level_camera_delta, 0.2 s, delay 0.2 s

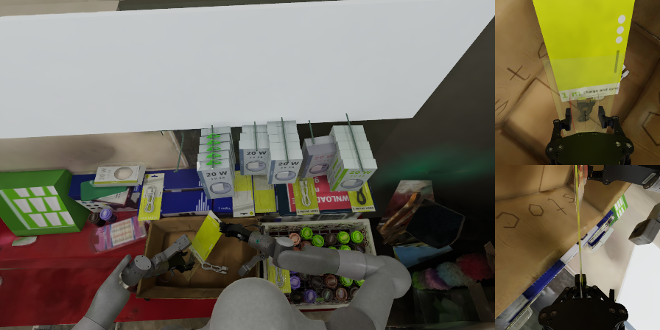R -113 993 295, -83 34 45, -54 -70 -46, 2. L -265 1139 199, 44 85 29, 63 -6 -78, 45. Camera 1237, -2 87 49, 100 2 0

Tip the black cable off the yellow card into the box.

R505501499498502502498 L498502495499502500493
